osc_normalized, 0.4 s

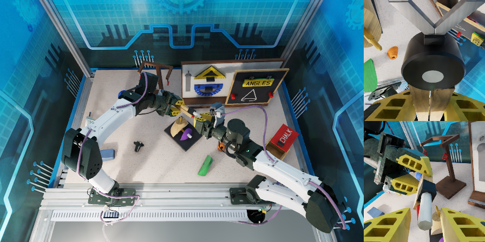R 259 -70 257, 70 70 -15, 63 -71 -32, 30. L 325 5 237, 15 -82 -55, 58 -38 72, 26. Camera -158 -4 961, 50 0 -87, -1 -100 -1

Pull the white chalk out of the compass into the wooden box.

[0.001, -0.007, 0.005, 0.090, 0.122, -0.044, 0.34, -0.003, -0.005, 0.005, 0.000, 0.000, 0.000, 0.69]
